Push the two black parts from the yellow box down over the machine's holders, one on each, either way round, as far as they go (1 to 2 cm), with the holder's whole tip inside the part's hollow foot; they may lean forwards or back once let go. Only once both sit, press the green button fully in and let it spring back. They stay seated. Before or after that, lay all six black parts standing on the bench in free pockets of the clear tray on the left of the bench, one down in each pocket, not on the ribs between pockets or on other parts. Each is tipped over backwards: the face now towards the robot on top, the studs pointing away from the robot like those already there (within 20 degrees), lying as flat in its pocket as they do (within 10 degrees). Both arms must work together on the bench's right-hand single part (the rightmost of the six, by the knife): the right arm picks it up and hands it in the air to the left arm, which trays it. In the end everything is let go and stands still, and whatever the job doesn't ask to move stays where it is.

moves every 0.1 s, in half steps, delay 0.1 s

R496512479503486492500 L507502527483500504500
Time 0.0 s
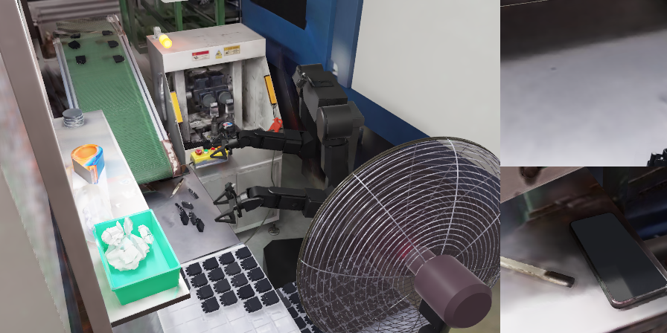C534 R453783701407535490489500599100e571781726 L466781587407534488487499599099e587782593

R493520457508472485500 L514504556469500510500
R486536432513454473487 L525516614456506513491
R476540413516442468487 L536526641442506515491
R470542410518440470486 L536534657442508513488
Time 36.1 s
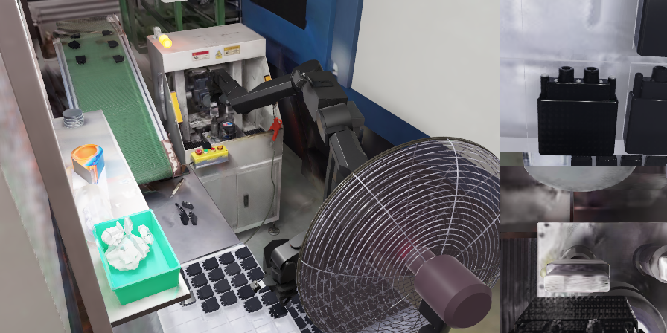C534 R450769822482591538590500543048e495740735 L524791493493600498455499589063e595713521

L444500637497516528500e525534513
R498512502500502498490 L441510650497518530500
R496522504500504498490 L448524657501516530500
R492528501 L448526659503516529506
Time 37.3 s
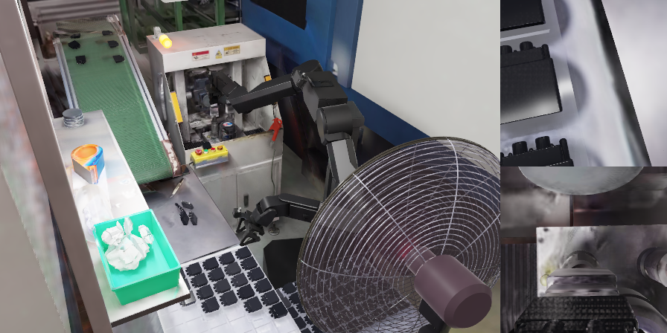C534 R448774823483590539591500541048e496740737 L489793565435575489480497598069e590752541

R501512508 L445514645501512528505
R501512510 L447520645501512526505
R499512508 L446522637497510526500
R498516502 L446524635497508524500
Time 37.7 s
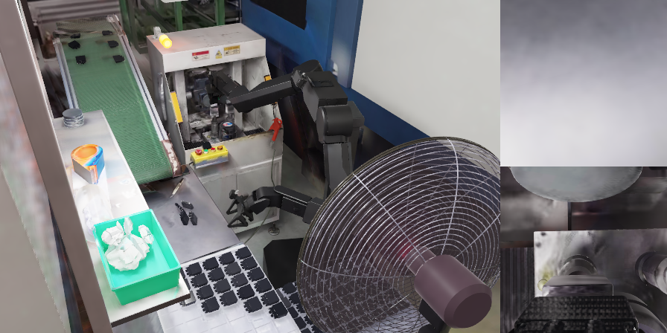C534 R448774825483590539591499541048e497740739 L477793591419558493490498599074e581767556

R498520498494498499490 L446526637497510522500e457558610
R502522498492500497490 L439536612498508518500e454546599
R504524500491500495490 L436550587501504512500
R502520500493498495490 L437556543
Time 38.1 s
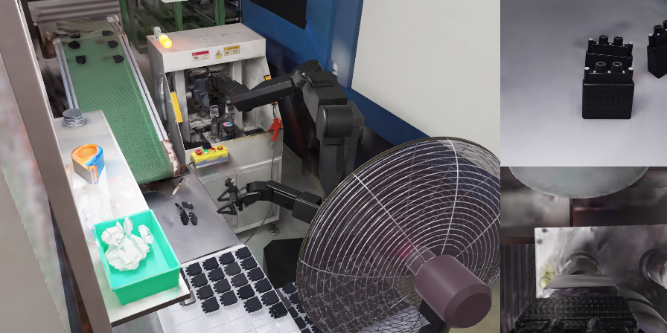C534 R448777825484592536591500540048e497739741 L465796614409542497496499600075e572776573

R500516498493498495490 L442556517
R500508496 L461542506
R500504498 L475530503
R500504496 L491516509
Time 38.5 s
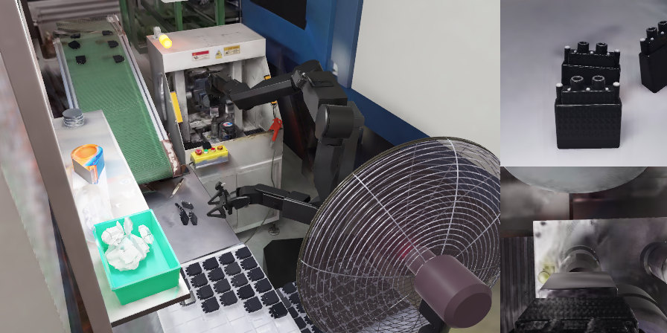C534 R448778825485593533592501540048e498738743 L456804617409540497497501600075e563777579

R500504496 L495508507
R500504496 L497500510
R500504498 L497500510
R500504496 L497500510
R500504496 L497500510
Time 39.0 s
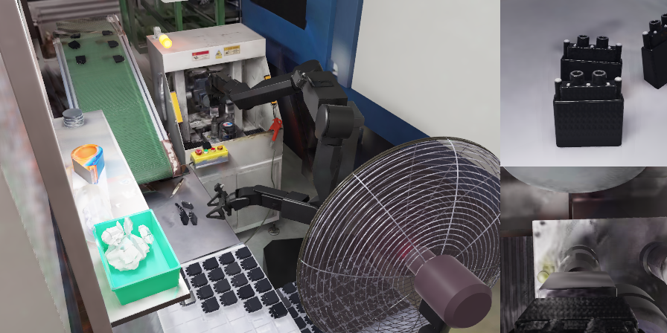C534 R448778825485593533591500540048e498738743 L455805617409541497497501600075e562777579

R498504498 L497498506
R498504498
R498504496
R498504496
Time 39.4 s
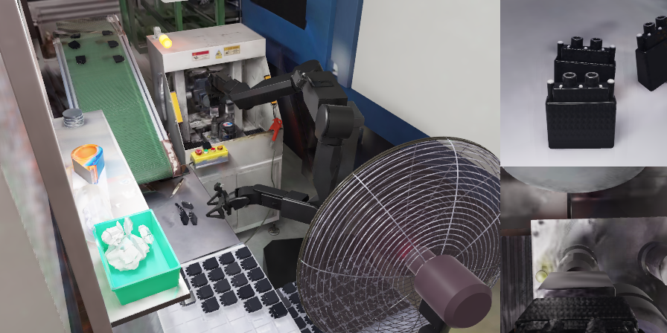C534 R448778826486593533591500541048e498738744 L455805618409541497497500600075e562777581

R498504496
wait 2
R500502500500500500514 L476520497
R500500500500500500507 L450538496500498502500
R500500500500500500524 L435550490
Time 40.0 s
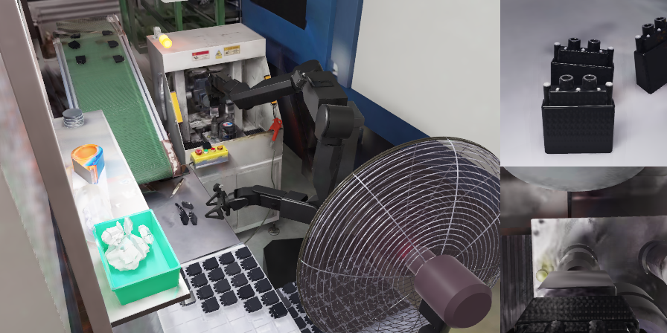C534 R448779825486594532591500541053e498738744 L452807618408540497497499600075e560777581

R503494506502500500518 L438556493
R504488504504500500518 L459548491498496496500
R504482502502502500507 L475538489499496494500
R506470501 L492522497498500496481
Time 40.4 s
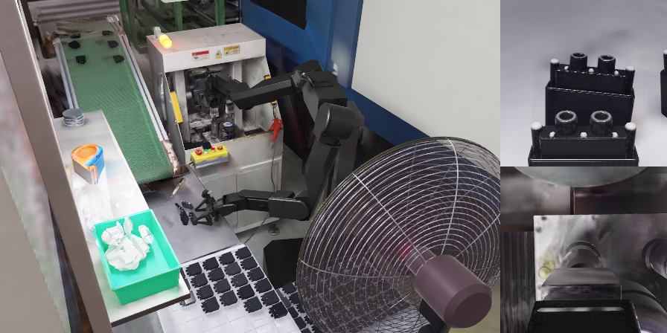C534 R448779825486594531591500541078e498738743 L441814618408540496495500600075e550776586

R500460498 L498510498498500498481
R499440492 L500502500500500500471
R495420487 L502500500500500500483
R489426452505502507500 L502500500500500500490
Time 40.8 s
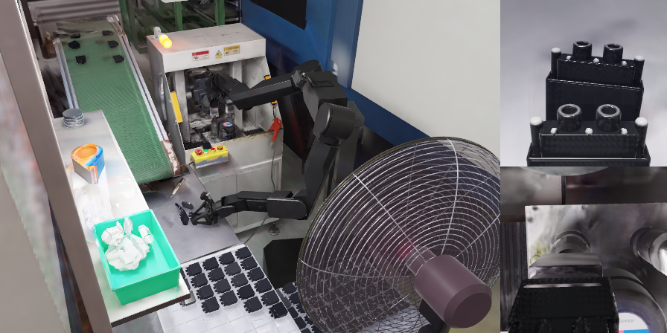C534 R450774823488595530591499541079e496738740 L440816617409541495495500600048e549775587

R487446420506502505500 L502500500500500500490
R480482377 L506470501500500500490
R474502362500498502500 L510440501
R483526365492500499500 L519408488500502502490
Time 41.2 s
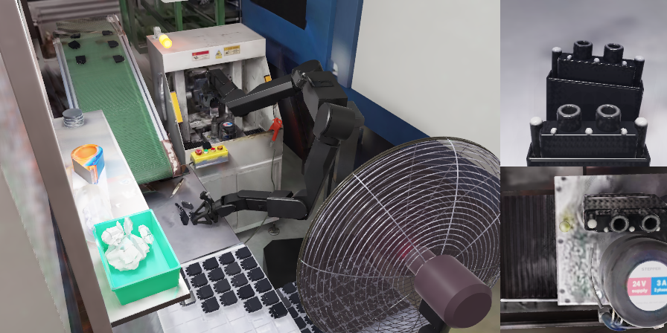C534 R447768805486594530591500541079e492739724 L440814618410543495494499600047e549775586

R493544382489502495500 L534402468500500498490
R498568391479502488506 L555422420501496490490
R498584393472500485506e498498443 L568436395504494482490
R490594392469496486506e497494455 L577446372504492478490
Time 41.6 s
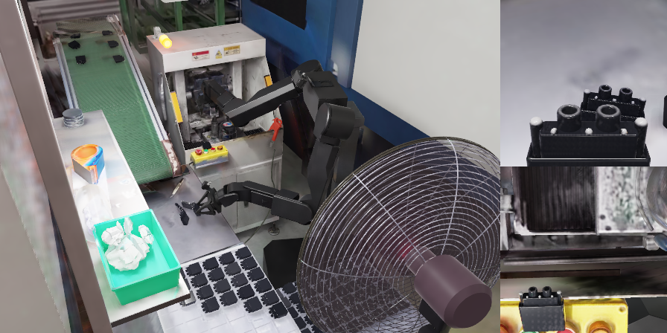C534 R445777782492598520591499540083e491742706 L447799611414551495493497600047e555774577

R477596381465496490500 L574444366502492480490e571472409
R474576414477494493500 L573446370502492480490e570466417
R482570450484494496500 L575450376506490479490
R492550483492498499500 L577454372503492476490
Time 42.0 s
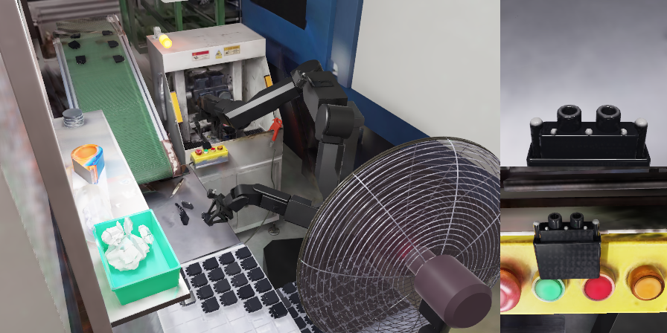C534 R442794764499600502591499542086e492742701 L461791586425566494486493599047e567768560

R500540498e499500512 L574454366501492476490
R503518512e493492509 L576462366499492476490
R499500508 L578468366499490476490
R492490503 L580474366501490474490
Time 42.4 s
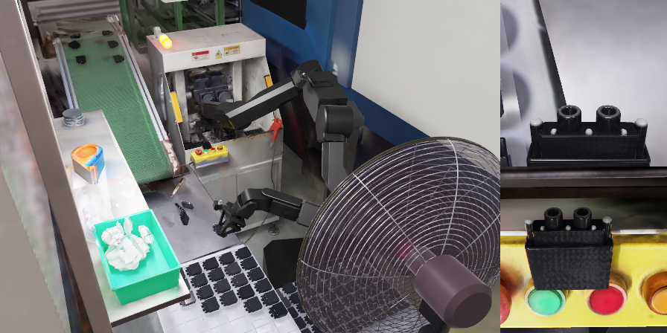C534 R444802762501600500591499542086e492743702 L476785562440580494479492597047e577756544

R490488503 L578476366501490472490
R490488503 L579478358499490472490
R490488503 L581484354499488470490
R492490503e486480498 L583488353500488468490
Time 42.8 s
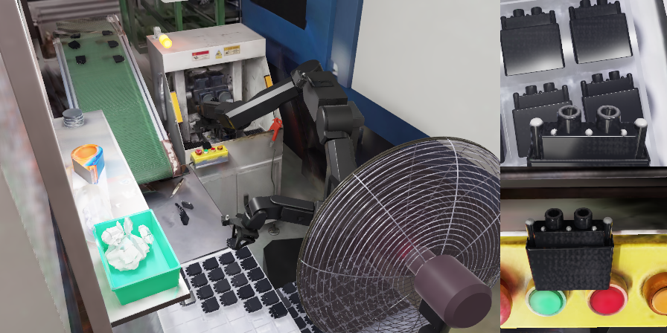C534 R443802762501600499591499542086e492743702 L490780539456590496473491596047e588741532

R496494504e488480497 L581486356500488468490
R496496500 L583486353500486468490
L583486355502486468490e513388459
R502502504 L583488353502486468490e500386462
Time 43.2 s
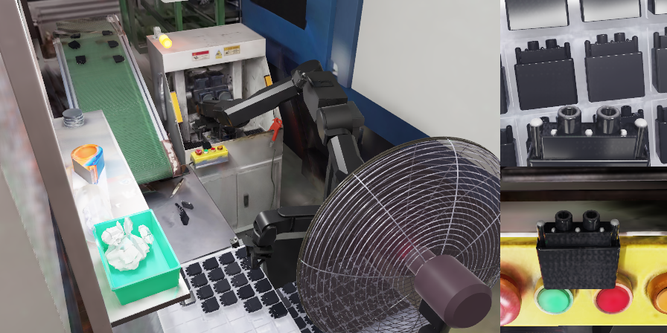C534 R442801763500600500591500542086e491740702 L505778514475597499466492594047e594725525

R504502502 L586484347496488463490
L562514384499488472490
L536542414500488480490
Re491484495 L509554453501494490490e458504495
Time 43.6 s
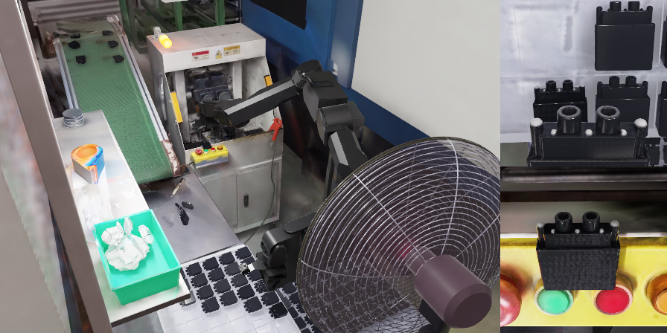C534 R442801763500600499591500542086e490740702 L517776490493600498461499592047e592711520

Re491484495 L499562476501494494490e462512500
R494496495 L505546491501498492490
R498496502 L499526494
L502514496
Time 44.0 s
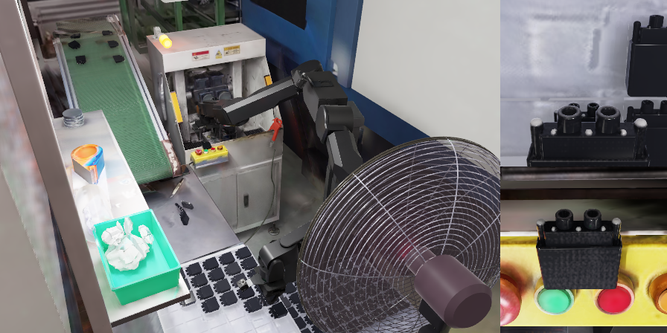C534 R442801762500600499591500542086e490739701 L516785486496600499458499591047e586713519

L504508496
L504504498
L504504498
L502504500
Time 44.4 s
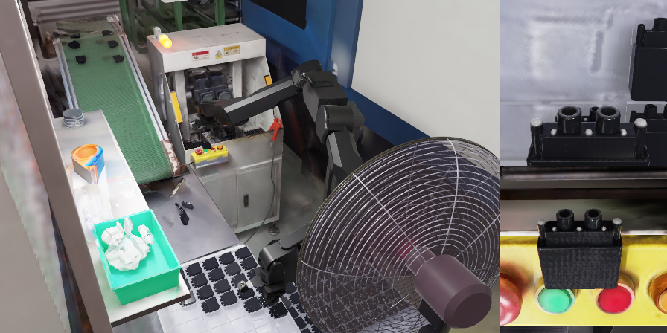C534 R442801762500600499591501542086e489739701 L516786485496600500458499591047e585714520

L502504500
hold
hold
hold
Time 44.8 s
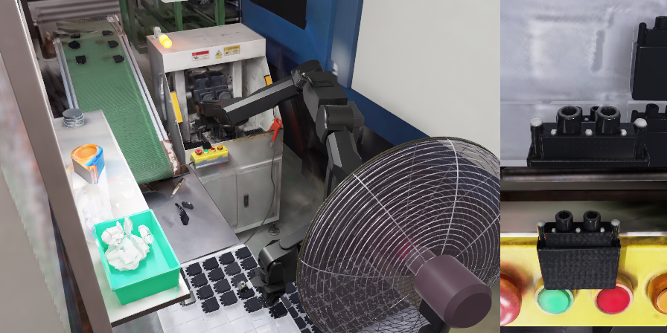C534 R442801763500600499591500542086e489738703 L516786485496600499458499591047e585715520

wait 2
R495524511496500498500 L494524497
R487548523492498497500 L489548495502496502490
R488568519492496497500 L484570500506492503490
R498578500493494495500 L488576497504494498490
R503574474493492495500 L487560492
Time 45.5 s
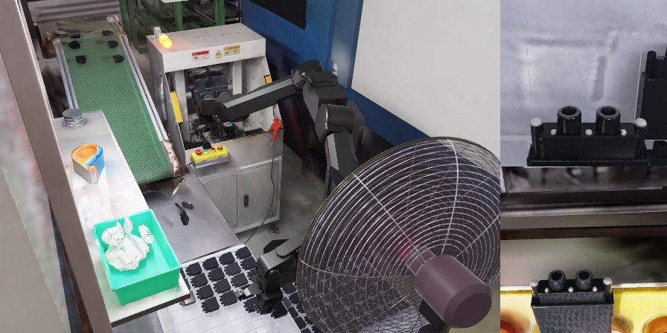C534 R440806770500600499592500540086e490739712 L514795485495600499457499590047e581720521

R498558466492492497500 L489546489
R499534476494496499484 L497528490
R504526484496496500484 L501518492
R511520495498500498475 L504510496
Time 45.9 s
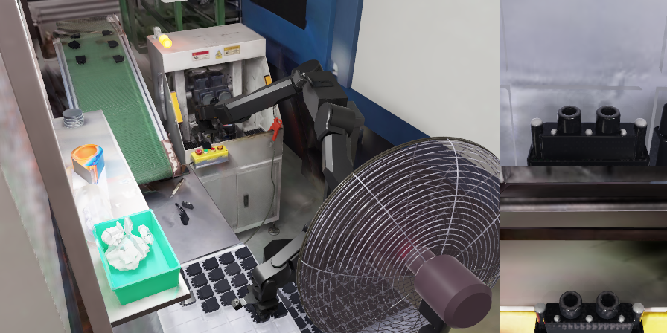C534 R439812767501600496590501543074e492742716 L511803483495600500456498590047e574726523

R511518493498500498485 L502506502
R509518491498498498475 Le496488496
R511520491498500498485 Le496488496
R509516493498498498490 L504498498
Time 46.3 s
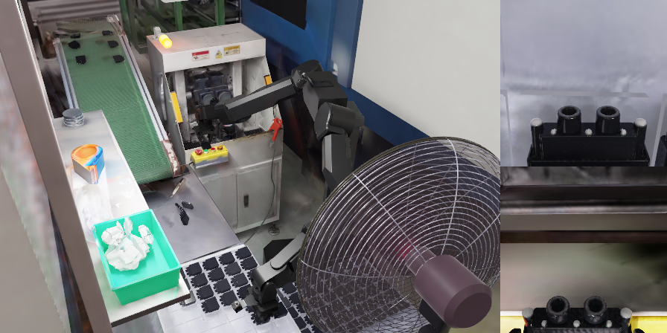C534 R439813767501600496591501542048e492742716 L511805483496600500455498589047e573726523

R509516491498498498490 L502496496
R509494491500498498490 L504498496
R511472489 L502496496
R515468496519502506490
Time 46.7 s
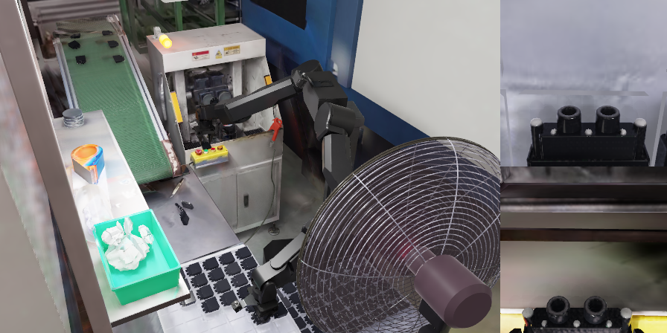C534 R440812767501600495590502543047e492743714 L511805484496600500456498590047e573725523

R505470493537502514490
R506476487544502519490
R509482495548500524490e533530401
R521484506550502520490e544538414
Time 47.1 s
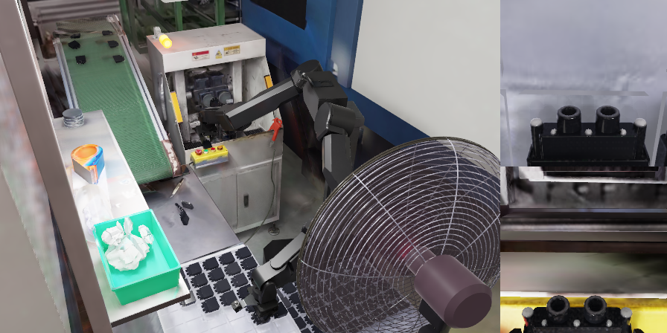C534 R440809766488598518590503544047e494744698 L511805484496600500456498590047e573725523

R535494512553502516490
R524492503546502519490
R514486498544500519490
R509490495531500514490
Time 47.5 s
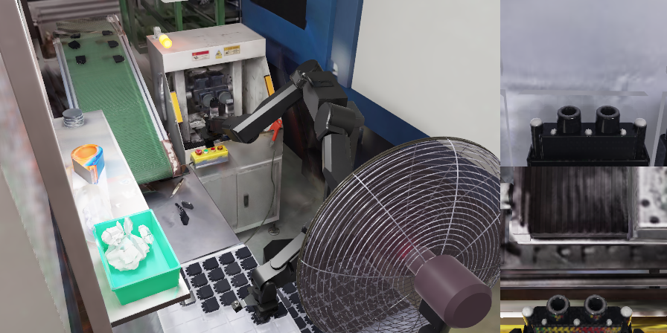C534 R444809768475582551590501543047e502751685 L511805484496600500456498590047e573725523

R509494495517500506490
R500490500510500503490
R498488500
R496490496
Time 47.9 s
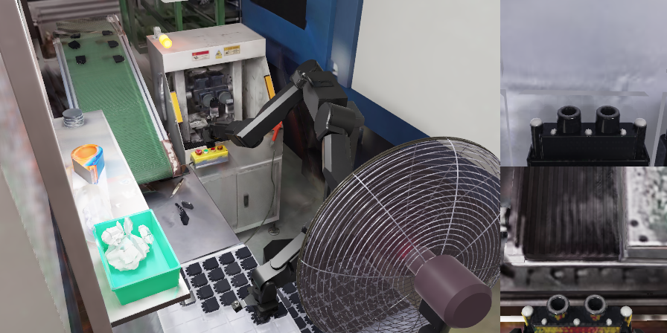C534 R446809768472575560590500543047e506754681 L511805484496600500455498590047e573725523

R497492494
R497492494
R497492494
R497494494
R498496498
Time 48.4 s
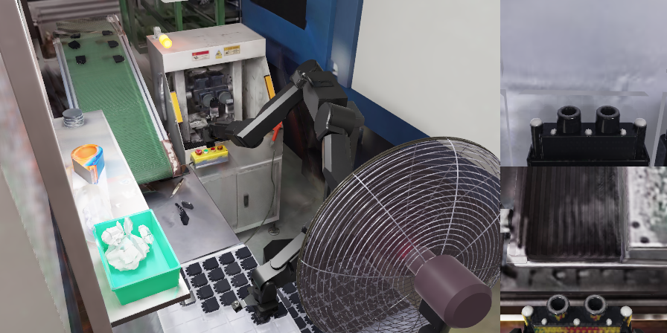C534 R445808768472575560590499543047e506754680 L511805484496600500455498590047e573725523

hold
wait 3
L500502500502500500509
hold
L500500498500498500514
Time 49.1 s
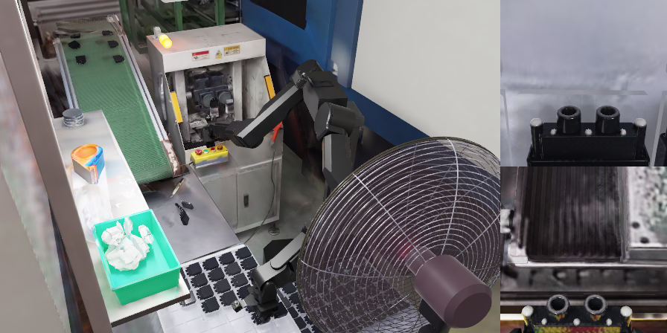C534 R445808768472574560590499543047e506754680 L511805484496600501456498590048e573725523

L500498498500498500509
L500496498500500500506
L500494496
L500490496
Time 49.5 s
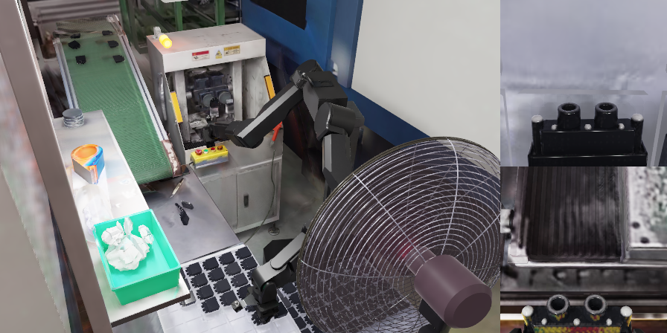C534 R445808768472574560590499543047e506754680 L511805484496600501456497590057e573725523

L500486498
L500476496500498502507
L501468494498500502507
L500452502498502502505
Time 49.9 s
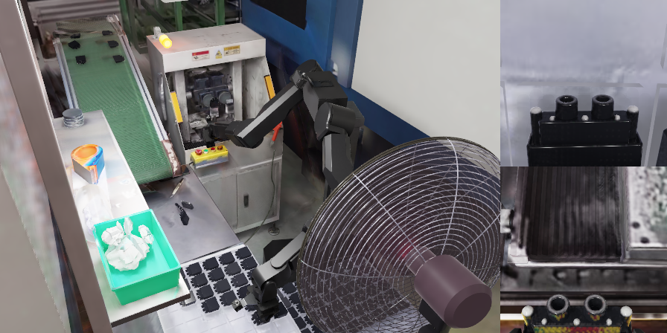C534 R445808768472574560590499543047e506754680 L512803484496600502456497590061e574724523

L495436511
L482430538495506509500
L466432565494508517500e544450485
L451464607493518523500e539470492
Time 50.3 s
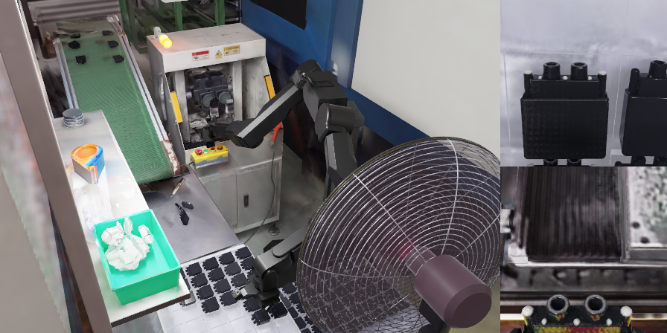C534 R445808768472574560590499543047e506754680 L510793488492600501454495588063e580719521

L445486627489522527500
L445504647495522530500
L442506654497522530500
L440506654498520532506
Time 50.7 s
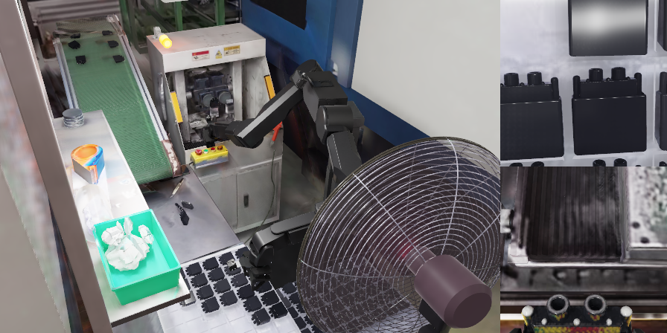C534 R445808768472574560590499543047e506754680 L501790509474596494463495593063e586718521

L442506654498520532506
L447506649499518530505e498586536
L446508653501518530500e489594543
L444508655502516532500
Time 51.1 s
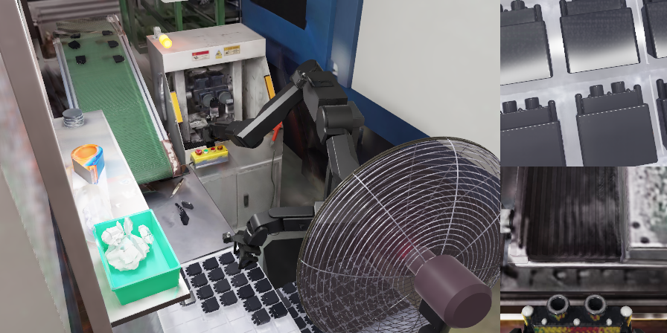C534 R445808768472574560590499543047e506754680 L489791534453588493475494597069e585731526

L447506649499516530500
L441498646498516532500
L441498646500516532500
L445502645499516530505
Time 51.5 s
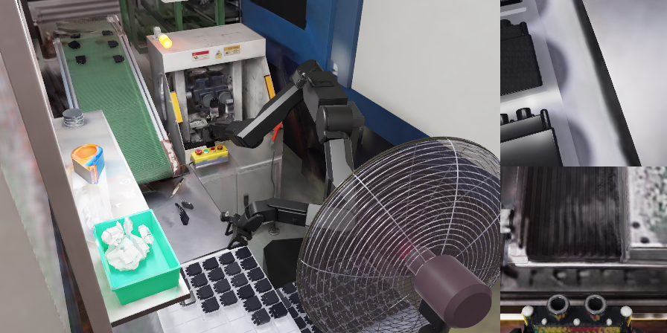C534 R445808768472574560590499543047e506754680 L479793561435576496486494599069e580747536

L443502642499514530505
L443502642499514530505e456578586
L444504639499514530500e457574592
R500502498 L446514635499512526500
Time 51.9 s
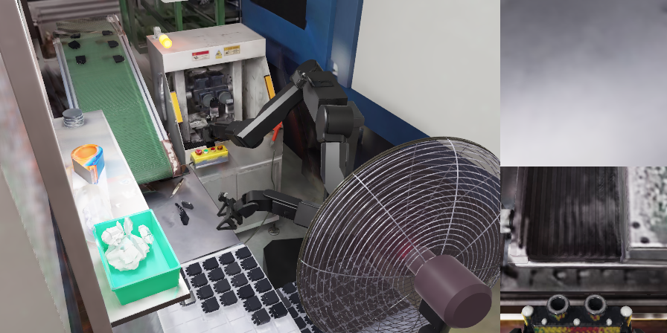C534 R445808768472574560590499543047e506754680 L468793588419559501498496600074e572762550

R503504494 L445514629495512526500
R503506494 L436522605497510522500
R503510494 L432536585498506516500
R504512498 L433548539495500506500
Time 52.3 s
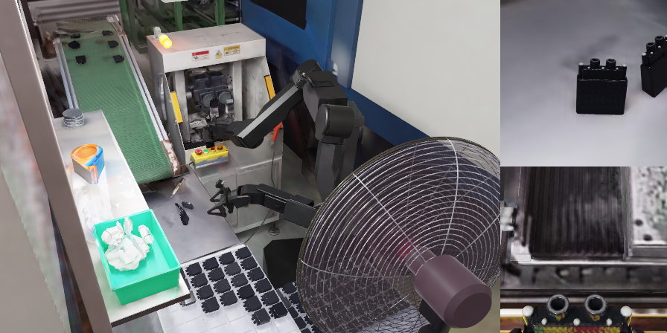C534 R445808767471574560590500543047e506754680 L457795612410542507507498600075e562771565

R504516498 L438552517
R506516499 L454536497
R506518499 L468526496
R506518499 L486512500
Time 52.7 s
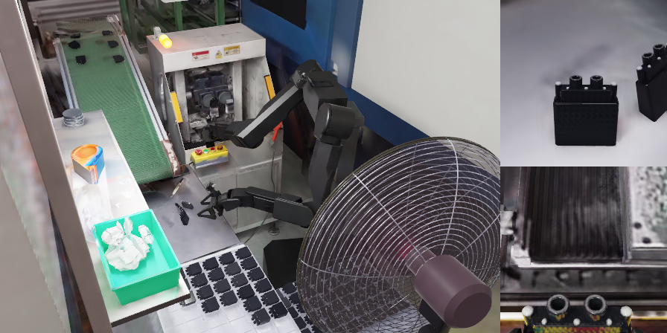C534 R445808767471574561590500543047e506754680 L447803616409541507507500600075e554772572

R506518497 L492504503
R504516498 L494496503
R506516499 L494496503
R504512500 L494496503
